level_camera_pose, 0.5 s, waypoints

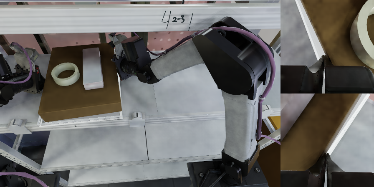R -79 508 511, -57 48 67, 76 0 65, 0. L -363 516 446, 24 49 84, 96 -1 -27, 0. Camera 568, 2 79 61, 100 -3 0
R480627378443548567576500565000 L409629361524549584596499473000

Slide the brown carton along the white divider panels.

R486629378445550567577500564000 L404629360525549584596499472000
